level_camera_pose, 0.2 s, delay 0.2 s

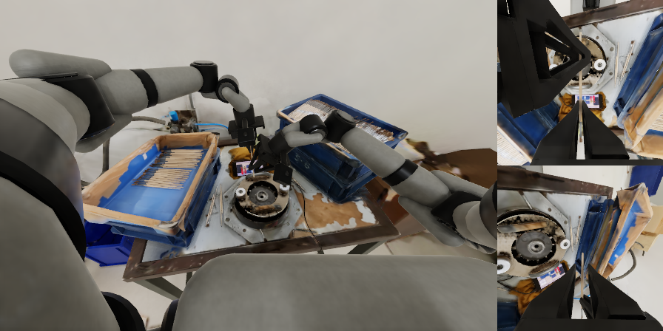R 16 370 352, -62 78 -3, -78 -62 -9, 20. L 7 357 425, 17 98 -13, -99 16 -4, 4. Base. Camera 607, 0 71 70, 100 0 0
R504592338438578497422438491020 L502589356517598487401516496004 B500500500

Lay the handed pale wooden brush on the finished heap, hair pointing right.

R504592338438578498422438491018 L502589356517598487401516496000
